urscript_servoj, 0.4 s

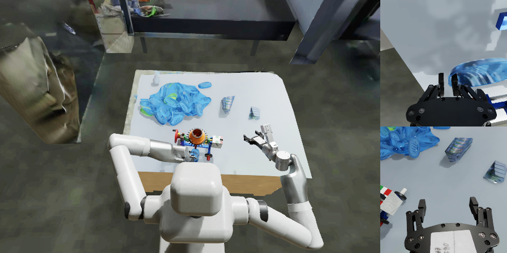R joints -33 59 35 -124 63 40 11, 437 -321 237, 81 35 -47, 38 -92 -2, 69. L joints -90 27 119 -108 126 -43 16, 330 8 22, 8 -27 -96, 98 -17 13, 12. Camera -122 19 1243, 51 1 -86, 3 -100 1
servoj([-0.5757, 1.0369, 0.6079, -2.1574, 1.1034, 0.6955, 0.1938]) # right
rq_move(1) # right
servoj([-1.5698, 0.4723, 2.0827, -1.8829, 2.2032, -0.7514, 0.2722]) # left
rq_move(210) # left

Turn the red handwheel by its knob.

rq_move(0) # right
servoj([-1.6003, 0.4938, 2.0729, -1.9125, 2.1955, -0.7627, 0.2862]) # left
rq_move(211) # left
